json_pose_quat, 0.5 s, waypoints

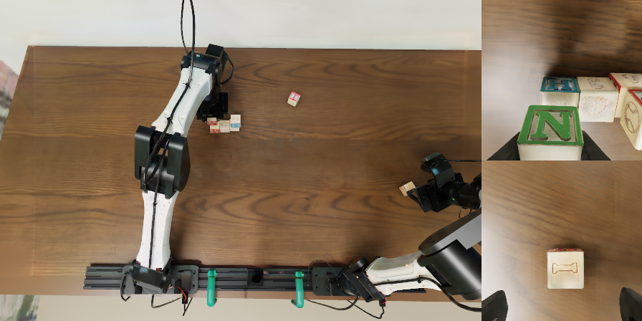R 241 -457 73, 35 19 -92, 44 -90 -1, 70. L 451 128 74, -1 0 -100, 2 -100 0, 30. Camera 27 37 896, 33 1 -94, 1 -100 0
{"right": {"position": [0.241, -0.457, 0.073], "rotation": [0.053, -0.954, -0.220, -0.196], "gripper": 0.070}, "left": {"position": [0.451, 0.128, 0.074], "rotation": [0.001, -1.000, -0.012, 0.003], "gripper": 0.030}}

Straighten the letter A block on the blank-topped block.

{"right": {"position": [0.241, -0.456, 0.074], "rotation": [0.050, -0.954, -0.222, -0.196]}, "left": {"position": [0.451, 0.128, 0.066], "rotation": [0.002, -1.000, -0.013, 0.008], "gripper": 0.000}}
